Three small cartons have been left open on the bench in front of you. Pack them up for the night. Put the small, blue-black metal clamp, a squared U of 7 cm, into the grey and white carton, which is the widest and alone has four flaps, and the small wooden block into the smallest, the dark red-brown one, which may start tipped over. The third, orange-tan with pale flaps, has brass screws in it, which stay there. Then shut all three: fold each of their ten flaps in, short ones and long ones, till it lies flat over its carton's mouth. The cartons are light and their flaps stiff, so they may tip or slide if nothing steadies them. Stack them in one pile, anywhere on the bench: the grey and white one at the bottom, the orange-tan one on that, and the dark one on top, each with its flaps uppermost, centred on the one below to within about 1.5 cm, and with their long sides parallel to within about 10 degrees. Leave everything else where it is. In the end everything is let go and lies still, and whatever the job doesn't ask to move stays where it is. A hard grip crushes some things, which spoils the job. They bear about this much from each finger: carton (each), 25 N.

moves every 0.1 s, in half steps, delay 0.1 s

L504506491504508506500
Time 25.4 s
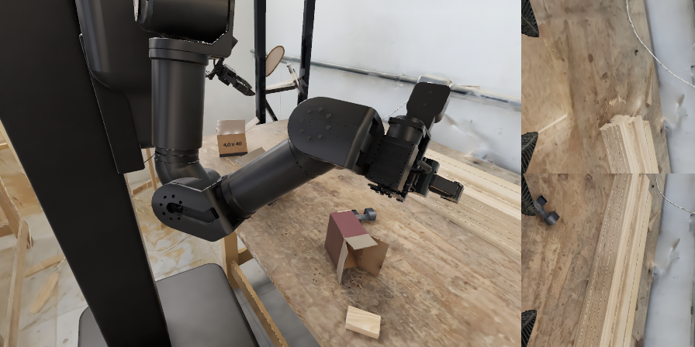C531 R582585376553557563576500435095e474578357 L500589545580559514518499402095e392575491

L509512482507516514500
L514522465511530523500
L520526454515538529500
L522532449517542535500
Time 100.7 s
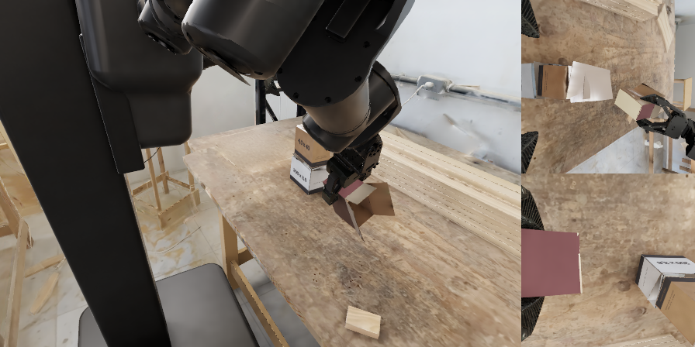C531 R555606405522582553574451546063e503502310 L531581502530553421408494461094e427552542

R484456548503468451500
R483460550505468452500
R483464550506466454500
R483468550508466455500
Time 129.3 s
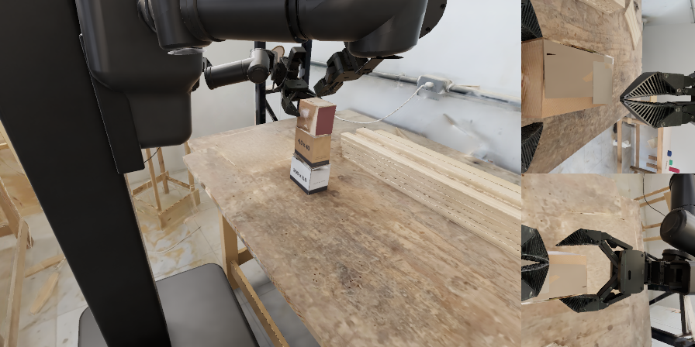C531 R546562461470569566591501541007e538504341 L544586471534537414408494461081e435564529

R531470462504502497522 L481488544
R520488472503502499539 L472484573
R519494474501502498529 L465484583
R519496474501502498540 L462492595500498500512
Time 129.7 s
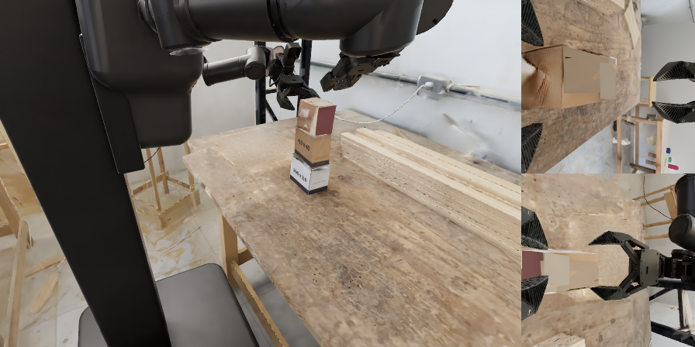C531 R550559454471569566592500540043e534503335 L538582483534536413408495462081e431561533

R519494474501502498530 L457500595500498500512
R521494470501502498538 L465504579501498503511
R522494468501500498527 L474504559501498503505
R526494464501502498521 L488502530e492502498
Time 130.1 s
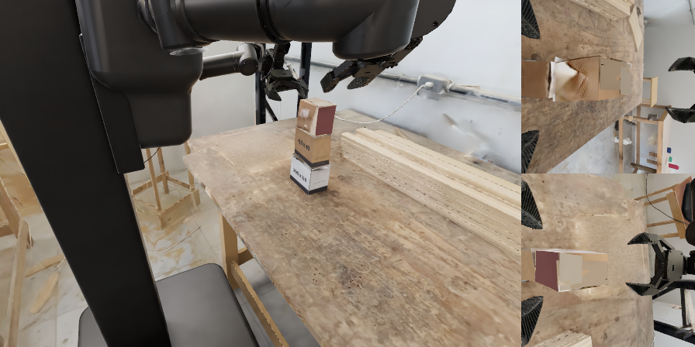C531 R553559448471569566591499541084e531503331 L531582498534536413408494461094e426558536

R528496460500502500511 L495502511e496508494
R518496475
R511496492
R504496500
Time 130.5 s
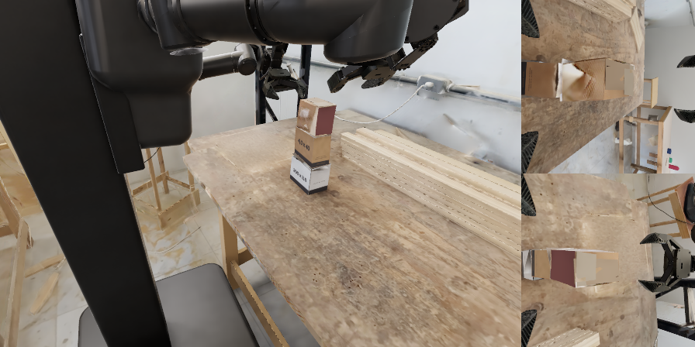C531 R555559444471569566592500540095e529503329 L531582500535537414408494461094e425558536

R504496500
R504496500
R503496499
R503496499
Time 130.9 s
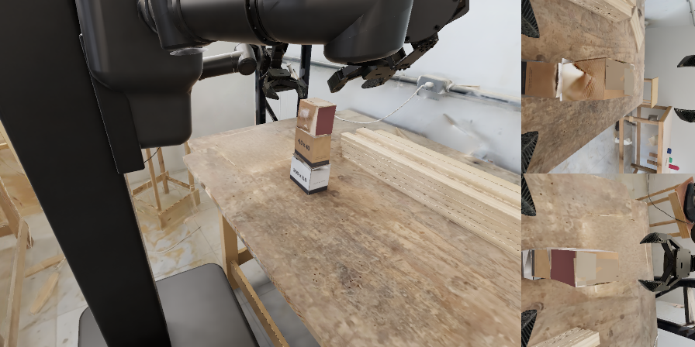C531 R556559443471569566592500540095e529503329 L531582500534537414408494461094e425558536

hold
hold
hold
hold
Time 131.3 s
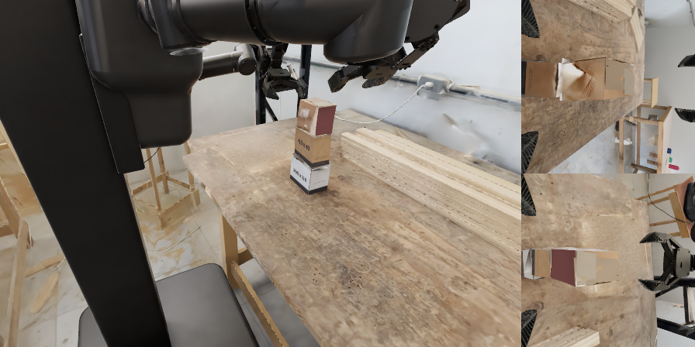C531 R556559443472569566592500540095e529503329 L531582500534537414408494461094e425558536

hold
hold
hold
hold
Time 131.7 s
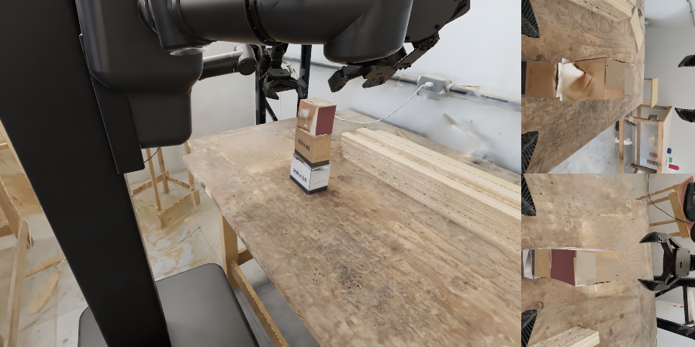C531 R556559443472569566592500540095e529503329 L531582500534537414408494461094e425558536

done
